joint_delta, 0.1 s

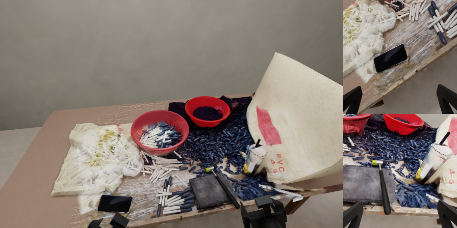R joints 31 -12 2 126 7 -26 0, 444 -239 242, 93 1 -36, 12 -95 28, 89. L joints -40 26 -2 -137 -9 47 3, 358 252 238, 77 0 -63, -33 -85 -41, 90. Torso joints -300. Base. Head 0 38. Camera 152 61 869, 79 0 -61, 0 -100 0

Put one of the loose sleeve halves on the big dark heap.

L500500500500500500500499 B509495505
